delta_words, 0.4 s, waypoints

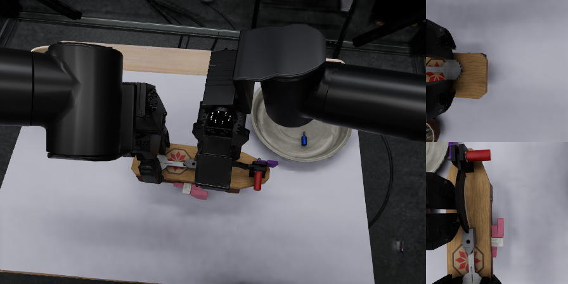R 13 638 259, -1 100 0, -99 -1 14, 6. L -105 639 245, 9 100 1, 11 -2 99, 32. Camera 759, 0 91 41, 100 0 0

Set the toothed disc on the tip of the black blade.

R right 2 down 5 near 1 tipaway 0 close 1 L right 1 up 1 away 2 tipaway 0 close 32
